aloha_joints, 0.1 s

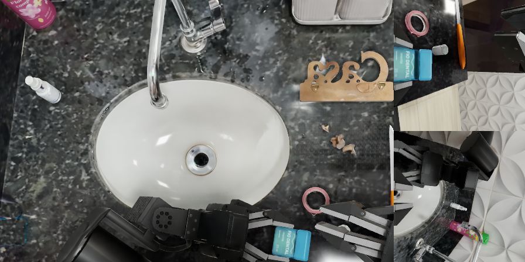R joints 50 -47 -2 -149 -7 3 36, 210 -64 163, 31 91 -28, 93 -24 27, 17. L joints 22 34 -26 -135 -14 24 -65, 181 1 36, -12 -83 -54, -99 14 0, 45. Camera 174 -5 859, 21 17 -96, 4 -99 -16
[0.381, 0.586, -0.448, -2.357, -0.240, 0.412, -1.141, 0.42, 0.872, -0.819, -0.040, -2.600, -0.120, 0.048, 0.629, 0.16]

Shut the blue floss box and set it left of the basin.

[0.345, 0.574, -0.412, -2.335, -0.169, 0.325, -1.167, 0.32, 0.872, -0.819, -0.040, -2.600, -0.120, 0.048, 0.629, 0.15]
